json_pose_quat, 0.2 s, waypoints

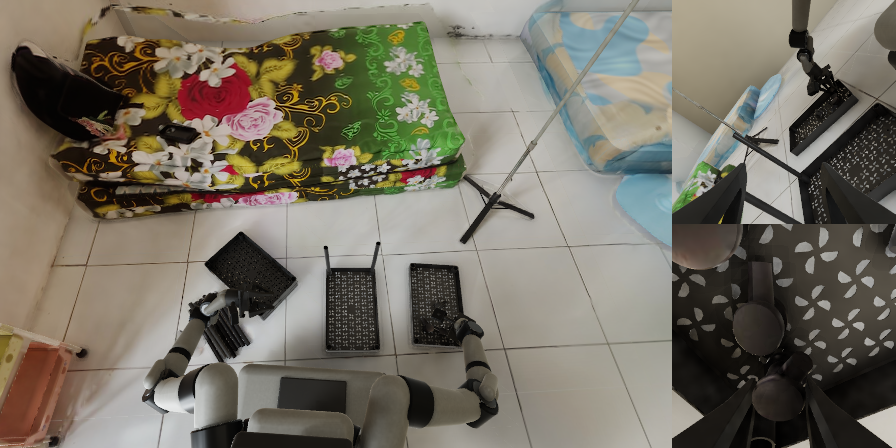R 358 -497 35, 4 -3 -100, 87 -49 5, 31. L 364 151 286, 1 -100 0, -65 -1 -76, 47. Camera 43 -50 1379, 49 1 -87, 6 -100 2
{"right": {"position": [0.358, -0.497, 0.035], "rotation": [0.024, 0.863, 0.504, 0.009], "gripper": 0.031}, "left": {"position": [0.364, 0.151, 0.286], "rotation": [0.245, 0.248, -0.661, 0.665], "gripper": 0.047}}

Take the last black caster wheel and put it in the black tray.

{"right": {"gripper": 0.052}, "left": {"gripper": 0.048}}
